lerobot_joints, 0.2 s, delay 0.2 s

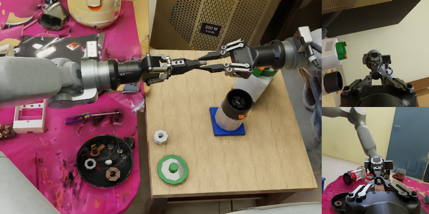R joints -155 -41 102 80 77 30 -58, 481 -11 251, -9 99 -9, 98 11 18, 19. L joints 144 46 -70 -86 -146 21 65, 478 4 250, 9 -99 9, -19 7 98, 19. Camera 3 205 869, 50 -16 -85, -9 -99 14
{"right_j1.pos": -155.3, "right_j2.pos": -40.6, "right_j3.pos": 101.7, "right_j4.pos": 79.9, "right_j5.pos": 77.0, "right_j6.pos": 29.9, "right_j7.pos": -58.3, "right_grip.pos": 20, "left_j1.pos": 143.9, "left_j2.pos": 45.9, "left_j3.pos": -69.5, "left_j4.pos": -86.4, "left_j5.pos": -145.6, "left_j6.pos": 20.7, "left_j7.pos": 64.8, "left_grip.pos": 20}

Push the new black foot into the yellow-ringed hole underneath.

{"right_j1.pos": -155.3, "right_j2.pos": -40.6, "right_j3.pos": 101.7, "right_j4.pos": 79.9, "right_j5.pos": 77.0, "right_j6.pos": 29.9, "right_j7.pos": -58.4, "right_grip.pos": 61, "left_j1.pos": 144.0, "left_j2.pos": 46.0, "left_j3.pos": -69.5, "left_j4.pos": -86.3, "left_j5.pos": -145.6, "left_j6.pos": 20.6, "left_j7.pos": 64.8, "left_grip.pos": 0}
